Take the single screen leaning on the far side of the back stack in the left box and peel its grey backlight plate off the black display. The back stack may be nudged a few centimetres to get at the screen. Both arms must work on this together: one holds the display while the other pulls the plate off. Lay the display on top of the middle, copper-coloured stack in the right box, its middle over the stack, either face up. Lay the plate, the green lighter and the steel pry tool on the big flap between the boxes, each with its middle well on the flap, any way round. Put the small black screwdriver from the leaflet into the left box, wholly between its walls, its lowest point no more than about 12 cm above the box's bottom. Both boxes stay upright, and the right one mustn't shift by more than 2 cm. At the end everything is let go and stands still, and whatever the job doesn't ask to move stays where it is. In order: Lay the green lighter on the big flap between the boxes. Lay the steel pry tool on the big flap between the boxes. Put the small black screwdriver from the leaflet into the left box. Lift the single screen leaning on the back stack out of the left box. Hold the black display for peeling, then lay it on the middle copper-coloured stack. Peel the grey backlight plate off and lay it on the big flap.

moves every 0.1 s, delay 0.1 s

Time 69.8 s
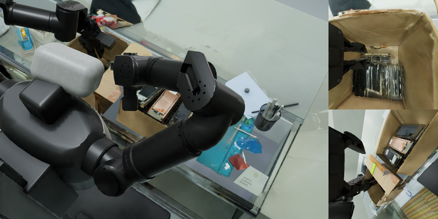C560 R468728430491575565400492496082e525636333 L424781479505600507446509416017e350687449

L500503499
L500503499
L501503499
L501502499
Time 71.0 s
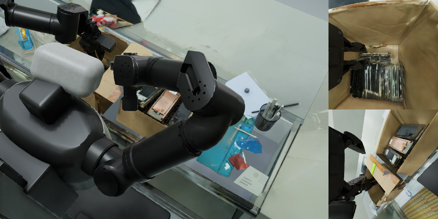C560 R468728430491575565400492496082e525636333 L424784478505600507446509417017e350688449

L500502500
L500502499
L500503499
L500503499
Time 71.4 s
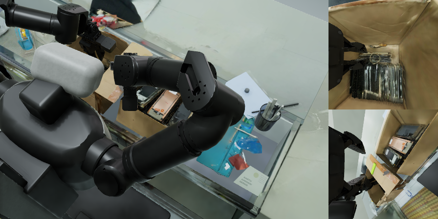C560 R468728430491575565400492496082e525636333 L424785478505600507446509416017e350689449

L500503499
hold
L500502500
L500502500
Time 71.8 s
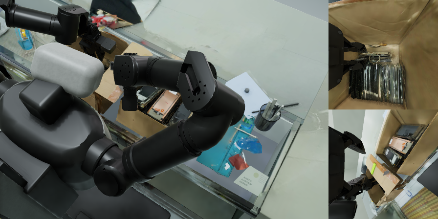C560 R468728430491575565400492496082e525636333 L424786478505600507446509416017e350689449

L501503499
L501503499
L500503500
L500502501
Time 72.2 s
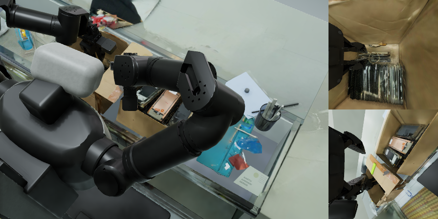C560 R468728430491575565400492496082e525636333 L424787478505600507446509417017e351689450

L500503500
L500503500
L500503499
L500500500
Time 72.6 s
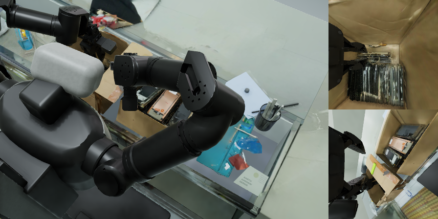C560 R468728430491575565400492496082e525636333 L425787479505600508446509416017e351690450

hold
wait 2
L500501500500500500482
L500501500500500500483
L500500500500500500489
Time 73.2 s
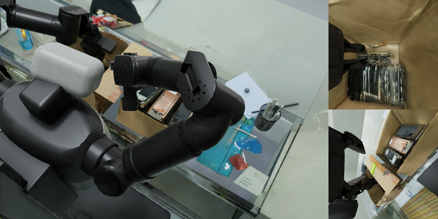C560 R468728430491575565400492496082e525636333 L425787478505600508446509417005e351690450

hold
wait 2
L500492500
L500484500
L500467500
